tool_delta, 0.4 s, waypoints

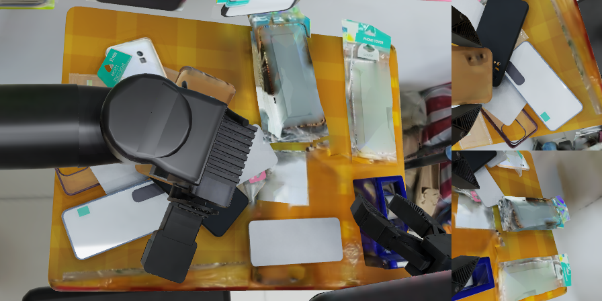R 440 778 111, -36 64 67, 90 42 8, 87. L 136 799 151, -4 98 17, -95 -9 30, 77. Camera 903, 26 94 21, 96 -27 0

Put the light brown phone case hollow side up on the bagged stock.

R517472518512497514503 L476498491489475526489
